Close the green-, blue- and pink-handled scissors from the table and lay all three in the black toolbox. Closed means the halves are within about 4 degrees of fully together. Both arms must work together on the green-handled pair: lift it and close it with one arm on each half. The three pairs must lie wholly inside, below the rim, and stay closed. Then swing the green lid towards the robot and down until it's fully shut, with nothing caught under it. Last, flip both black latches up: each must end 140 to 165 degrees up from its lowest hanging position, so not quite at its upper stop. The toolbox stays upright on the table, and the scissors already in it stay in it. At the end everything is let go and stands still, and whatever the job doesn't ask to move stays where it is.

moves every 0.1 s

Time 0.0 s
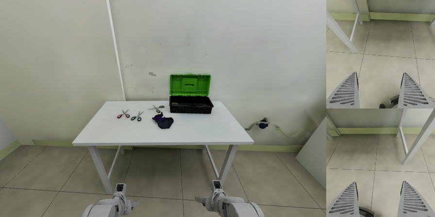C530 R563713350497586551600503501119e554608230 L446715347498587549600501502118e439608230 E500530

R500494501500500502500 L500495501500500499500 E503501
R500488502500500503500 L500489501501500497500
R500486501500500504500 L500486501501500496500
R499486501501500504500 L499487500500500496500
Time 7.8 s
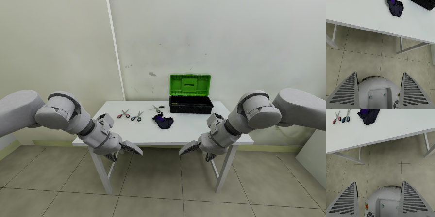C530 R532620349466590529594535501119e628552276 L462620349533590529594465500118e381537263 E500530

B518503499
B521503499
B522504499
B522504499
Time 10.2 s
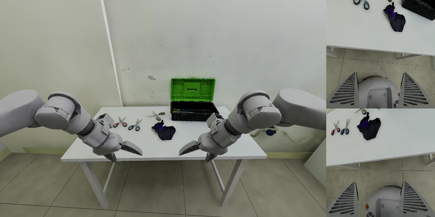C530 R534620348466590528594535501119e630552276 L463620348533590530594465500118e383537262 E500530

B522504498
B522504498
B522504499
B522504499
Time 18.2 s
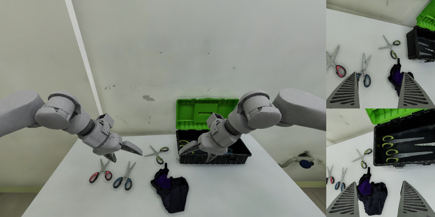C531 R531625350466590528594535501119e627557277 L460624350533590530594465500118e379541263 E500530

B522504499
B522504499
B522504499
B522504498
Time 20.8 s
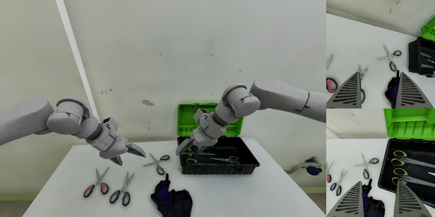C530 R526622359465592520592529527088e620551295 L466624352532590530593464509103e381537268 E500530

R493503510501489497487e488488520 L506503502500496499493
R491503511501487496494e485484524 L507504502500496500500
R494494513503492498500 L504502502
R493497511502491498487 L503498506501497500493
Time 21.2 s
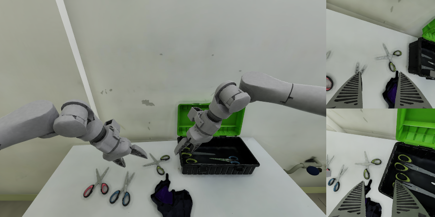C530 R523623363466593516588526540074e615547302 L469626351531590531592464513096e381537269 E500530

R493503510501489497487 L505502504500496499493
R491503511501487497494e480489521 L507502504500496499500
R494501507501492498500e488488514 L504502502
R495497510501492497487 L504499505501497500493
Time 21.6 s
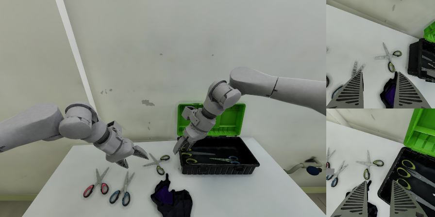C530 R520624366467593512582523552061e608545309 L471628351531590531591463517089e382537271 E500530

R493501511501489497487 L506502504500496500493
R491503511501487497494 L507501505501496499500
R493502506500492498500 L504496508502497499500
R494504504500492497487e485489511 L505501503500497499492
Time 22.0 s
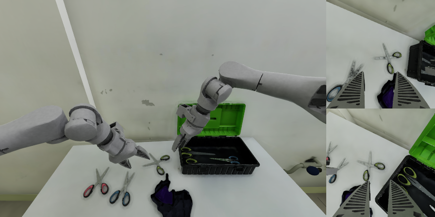C530 R517626369468594508575520563047e600544314 L473629352530590532590462522082e382536273 E500530

R493504508501489497487e481487513 L507504501500496499492
R491498513501487497494 L508503502500496499500
R494500507500492498500 L505501502
R493503504500492498487 L505499505501497500493
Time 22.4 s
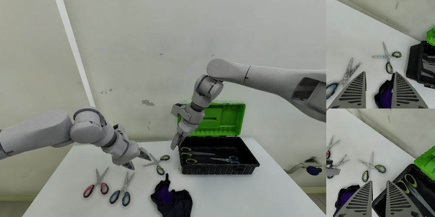C530 R514626373470595505566516574034e593540319 L475631352529590532589462526074e383537275 E500530

R494506507501489497487e482485509 L507502503500496500493
R491506506500488497494e480479510 L508499506501496499500
R489498516502487497491 L508498508502496499493
R489500515502485497490 L509504503500495499493
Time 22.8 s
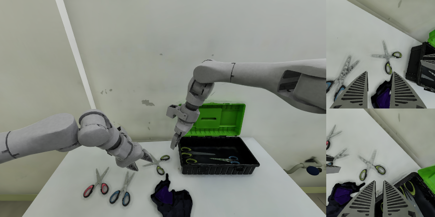C530 R512629376474597500552514584017e585535322 L478633352528590533587461531063e384537279 E500530

R490502509502488497495 L508502503500496499500
R491503509502486497500e481483505 L509500506501495499493
R493506509502483496500e479483505 L511504503500494499493
R490502513503481496500 L513502505500494499489
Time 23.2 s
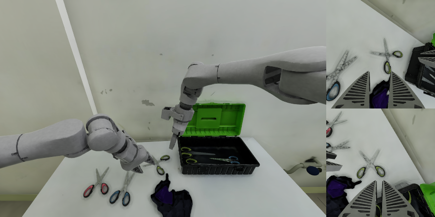C530 R510632378480598496533510594014e578530324 L482636351527591533584461539052e386537283 E500530

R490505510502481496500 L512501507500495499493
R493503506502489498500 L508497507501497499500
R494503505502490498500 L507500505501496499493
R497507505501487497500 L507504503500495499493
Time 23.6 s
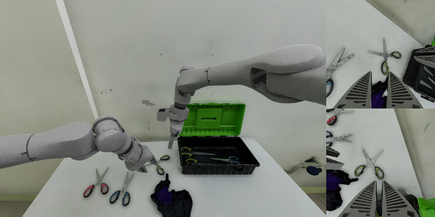C530 R508635380485599495515508599014e571530325 L485637352526590534581460544041e388538288 E500530

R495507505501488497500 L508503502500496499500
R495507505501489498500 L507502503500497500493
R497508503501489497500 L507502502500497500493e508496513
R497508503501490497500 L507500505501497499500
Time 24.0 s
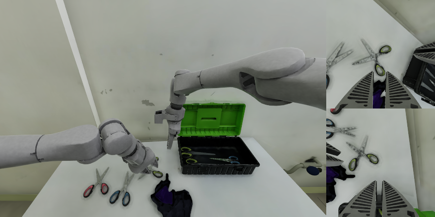C530 R507637382489599494500506600014e566531325 L488639352525591534579461548032e391538292 E500530

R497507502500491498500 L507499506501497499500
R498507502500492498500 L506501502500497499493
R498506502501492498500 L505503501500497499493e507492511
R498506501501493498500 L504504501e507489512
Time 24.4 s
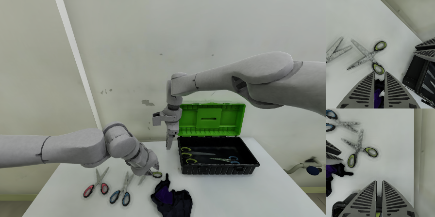C530 R506639383493600494489505599014e563533325 L490642351524591534577460551024e393537295 E500530

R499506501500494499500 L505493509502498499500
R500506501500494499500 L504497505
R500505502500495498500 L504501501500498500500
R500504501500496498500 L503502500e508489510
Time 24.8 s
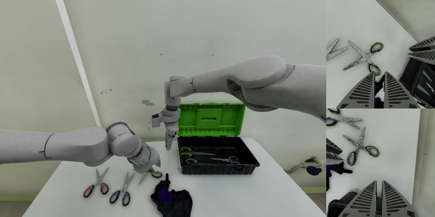C530 R505640384495600493482506598014e560534325 L491642352524591535575460552024e395536298 E500530

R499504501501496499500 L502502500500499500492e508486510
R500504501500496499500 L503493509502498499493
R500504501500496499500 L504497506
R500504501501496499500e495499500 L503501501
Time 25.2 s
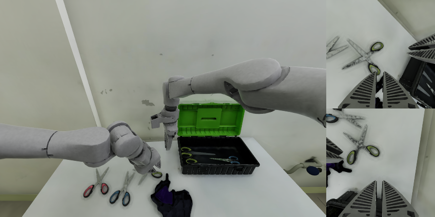C530 R506642384496600493477506597014e559535325 L492641353524590536574459553017e397532301 E500530

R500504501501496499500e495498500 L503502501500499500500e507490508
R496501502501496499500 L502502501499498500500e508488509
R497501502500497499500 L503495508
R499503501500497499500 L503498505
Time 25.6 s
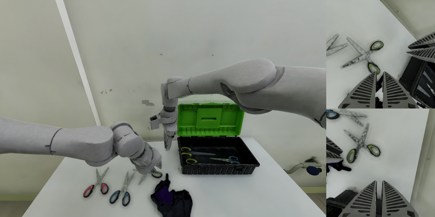C530 R505642384498600494472505596014e557535324 L493642353523591535574460554017e399530303 E500530

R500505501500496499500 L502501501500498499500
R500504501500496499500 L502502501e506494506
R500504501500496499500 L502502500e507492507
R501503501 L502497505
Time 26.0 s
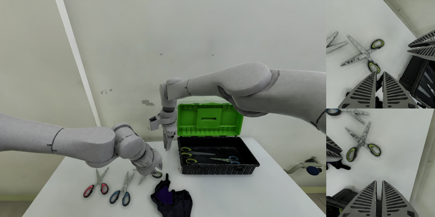C530 R504643385499600494468506594014e555537324 L494643352524590535573459555017e400528304 E500530

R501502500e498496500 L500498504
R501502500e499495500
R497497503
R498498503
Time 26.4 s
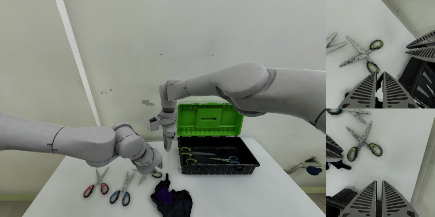C530 R505643384499600493467506594014e555536324 L494642353524590536573459555017e401528305 E500530

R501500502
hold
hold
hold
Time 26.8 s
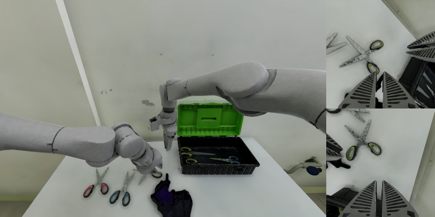C530 R505643385499600494467506594014e555536324 L494642353524590536572459556017e401528305 E500530

hold
hold
hold
R494500498501495500500 L499499495
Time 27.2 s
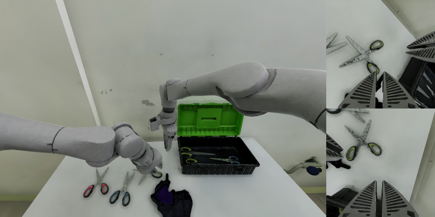C530 R504644385499600494466506594014e555536324 L494642353524590536572459556017e400528304 E500530

R488500497502490500500 L498498491501499500500
R487500496502487499500 L497497489
R488500497502487499500 L496498488501499499500
R488500497502487499500 L496498489
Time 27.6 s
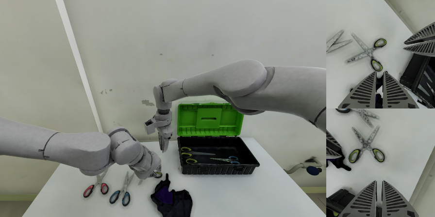C530 R499644383500600496451504587014e553534324 L492642348524590537571458556017e399528303 E500530

R489500497502487499500 L497497489e496495496
R488499497502487499500 L497497489501500499500e496493496
R487499497503486499500 L498494492
R487500497503487500500 L498494492502499498500
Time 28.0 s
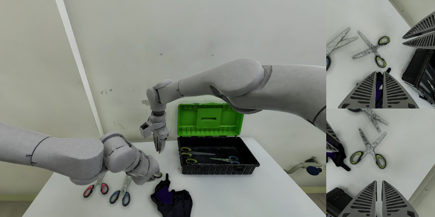C530 R493644381501600499436501577014e551533324 L491641344524589538571457556017e397527301 E500530

R489500497502488500500 L497496491
R491500498502488499500 L497497491
R490500498502489499500 L498497492e499493499
R492499500502491499500 L498497493501499499500e501492501
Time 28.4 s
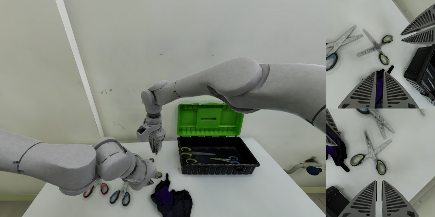C530 R489644379501600501424500565014e549533323 L489641339525589538569456557017e396527299 E500530

R493499501502492499500 L500495496
R494499501502493499500 L500496496
R494499500501493500500 L500497496
R495499501501494500500 L499497496
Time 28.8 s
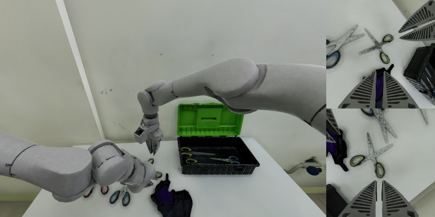C530 R486643378501600502418500558014e548533323 L489640337525588539569455557017e396526299 E500530

R496500501502495499500 L499497495
R496501500501495499500 L499498496e501494500
R498500500501496500500 L499498497501500499500e502493502
R499501500501496500500 L501496499
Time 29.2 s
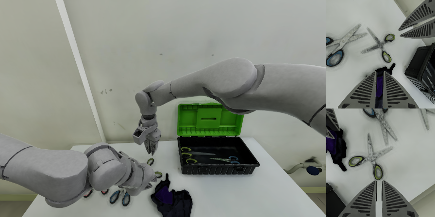C530 R483643377501600504415499553014e547533323 L488640336526588540568454557017e395525299 E500530

R499500501501496499500e499504500 L501496499
R499500502501497499500 L500498498
R499501499500497499500 L500498498
R499501499500497499500 L501498498
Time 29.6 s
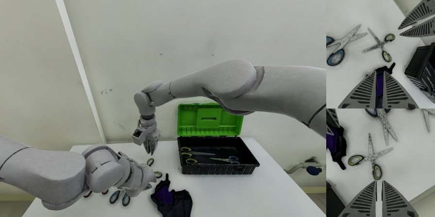C530 R482643378501600505413499549014e546534322 L488640335526588540568454557017e395524299 E500530

R498501499500497500500 L501498498
L500498498
R499500500501498499500 L500498498e502496502
R498500500501497499500 L500498498e503495503
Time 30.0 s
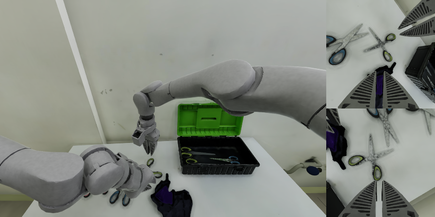C530 R482643377501600505411499546014e545534322 L488639334526588540568454557017e395524298 E500530

R497501500501497500500 L501497499501500499500
R498500501501497500500 L501498498
R499500501 L501498499
R499499501501497500500 L501498499
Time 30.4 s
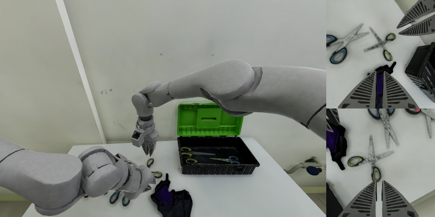C530 R480643376501600505410498543014e545534322 L488639333526588540568454557017e395523298 E500530

R499500502501497500500 L501498499
R499500502e499506499 L501498499
R501500502
R503502500
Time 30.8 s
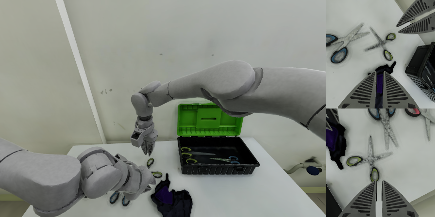C530 R479643376500600506408498540014e545535322 L488639332526588540568453557017e395523298 E500530

R504501502
R503500502
R503500502
R502500502
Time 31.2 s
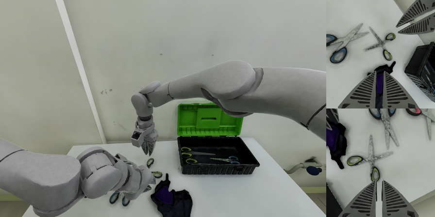C530 R480643377500600506409498540014e545535322 L488639333527587541568453557017e395523298 E500530

hold
hold
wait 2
R499506498
R498512496
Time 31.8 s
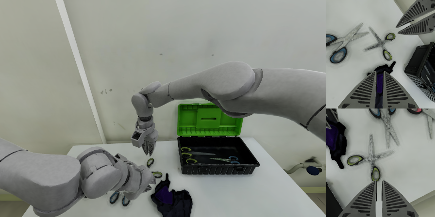C530 R480644377501600506409498541014e545536322 L488639333527587541568453557017e395523298 E500530

R497515495
R498516494
R497515495
R498515496e495515497
